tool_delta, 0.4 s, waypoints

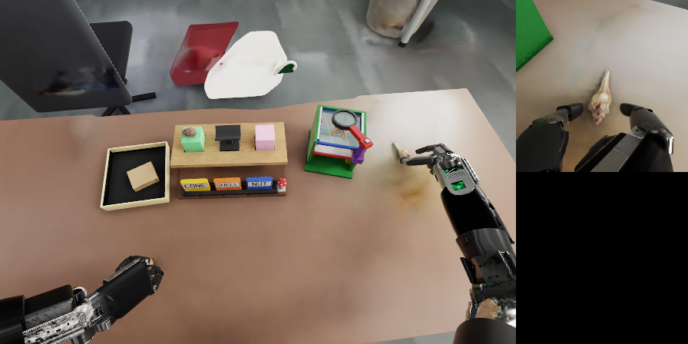R 431 632 384, -29 76 58, 89 0 45, 46, tips 15 16 150, 2 82 147, -6 34 78, -21 38 75, -39 42 75. L -249 586 67, -18 82 55, 95 0 31, 52, tips -46 6 141, -34 80 137, -20 31 71, -5 35 68, 12 40 69. Camera 667, 0 89 46, 100 0 0

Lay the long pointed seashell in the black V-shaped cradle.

R498499519500500499488t500502500i500496499m500500500 L500500500500500500498t500499500i500500500m500500500l500500500
